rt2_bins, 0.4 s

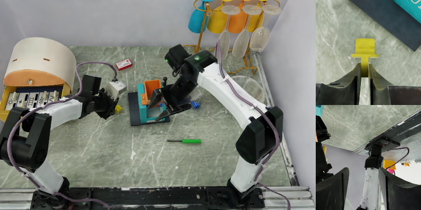R 237 -22 228, -12 43 -90, -86 -49 -12, 44. L 345 151 49, 45 -48 -75, -72 -69 1, 10. Camera -180 3 960, 52 -4 -85, -2 -100 3

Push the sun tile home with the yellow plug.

0 128 128 128 128 128 128 124 142 107 160 102 112 48 255
